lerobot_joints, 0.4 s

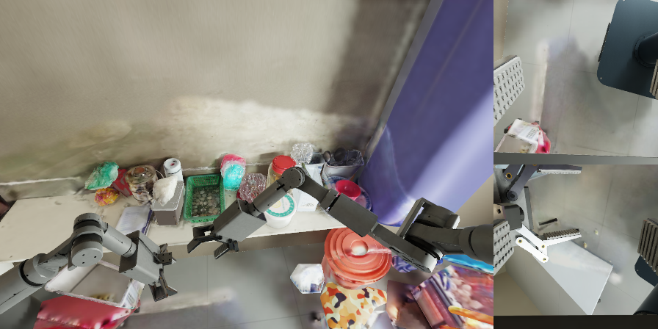R joints -52 97 60 -79 63 73 34, 378 119 355, -18 69 -71, 18 -68 -71, 81. L joints 69 88 -56 -109 -32 91 14, 354 212 254, 9 -31 -95, -97 -25 -1, 81. Torso joints 386. Base. Head 0 41. Camera 57 1 957, 75 0 -66, 0 -100 1
{"right_j1.pos": -52.3, "right_j2.pos": 97.3, "right_j3.pos": 60.4, "right_j4.pos": -78.9, "right_j5.pos": 62.9, "right_j6.pos": 72.9, "right_j7.pos": 34.3, "right_grip.pos": 100, "left_j1.pos": 68.8, "left_j2.pos": 87.8, "left_j3.pos": -55.5, "left_j4.pos": -109.5, "left_j5.pos": -32.3, "left_j6.pos": 90.7, "left_j7.pos": 14.4, "left_grip.pos": 100, "t1.pos": 386.0, "forward.pos": 0.0, "left.pos": 0.0, "turn_left.pos": 0.0, "pan.pos": 0.0, "tilt.pos": 41.1}

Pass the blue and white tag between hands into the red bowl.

{"right_j1.pos": -52.4, "right_j2.pos": 97.3, "right_j3.pos": 60.4, "right_j4.pos": -78.9, "right_j5.pos": 62.9, "right_j6.pos": 72.9, "right_j7.pos": 34.3, "right_grip.pos": 100, "left_j1.pos": 68.8, "left_j2.pos": 87.8, "left_j3.pos": -55.5, "left_j4.pos": -109.5, "left_j5.pos": -32.3, "left_j6.pos": 90.7, "left_j7.pos": 14.4, "left_grip.pos": 100, "t1.pos": 386.0, "forward.pos": 19.8, "left.pos": 3.6, "turn_left.pos": -0.4, "pan.pos": 0.0, "tilt.pos": 41.1}
